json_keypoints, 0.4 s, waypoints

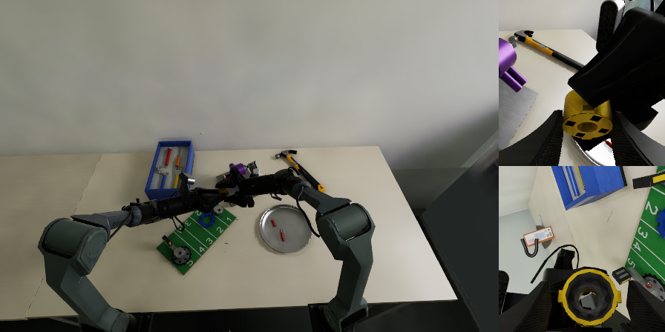R 360 16 201, 17 88 -43, -31 -37 -88, 58. L 353 28 198, 40 -88 -26, -74 -48 48, 35. Camera -111 -55 895, 64 -2 -77, -4 -100 0
{"right": {"points": [339.7, -90.1, 253.6, 371.9, 30.6, 235.7, 347.9, 1.5, 167.2]}, "left": {"points": [304.2, 133.7, 229.1, 332.1, 15.0, 211.6, 373.0, 41.5, 185.0]}}

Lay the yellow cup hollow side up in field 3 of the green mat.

{"right": {"points": [340.1, -90.0, 254.0, 363.6, 19.8, 210.5, 357.4, 12.4, 192.9]}, "left": {"points": [304.4, 133.8, 229.3, 345.4, 23.5, 203.4, 360.2, 33.1, 193.8]}}
